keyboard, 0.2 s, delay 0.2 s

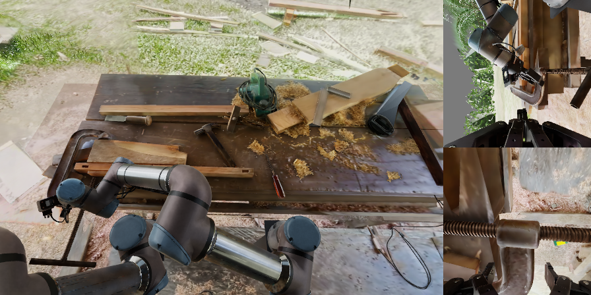R -652 938 257, -55 83 10, -7 7 -100, 74. L -687 758 -11, 4 32 95, -3 95 -32, 0. Camera 970, 1 87 50, 100 -1 0

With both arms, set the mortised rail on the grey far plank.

R> d40 r32 w12 k1 l1 L> a4 r6 w36 k5 q1 j1 z61
